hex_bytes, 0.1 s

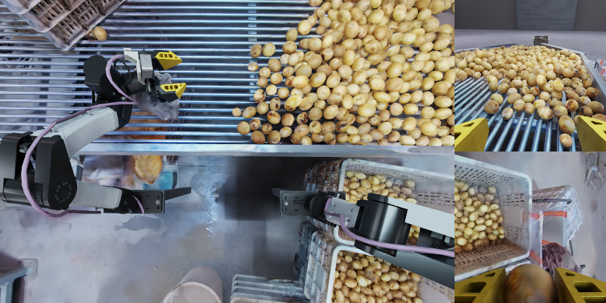R 608 637 -138, 69 70 20, 72 -69 -11, 36. L -160 548 279, 98 1 20, 20 -2 -98, 67. Camera 1265, -6 99 12, 100 6 0

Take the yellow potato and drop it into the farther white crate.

6B27DA85381576E867FFF800800800800800800487
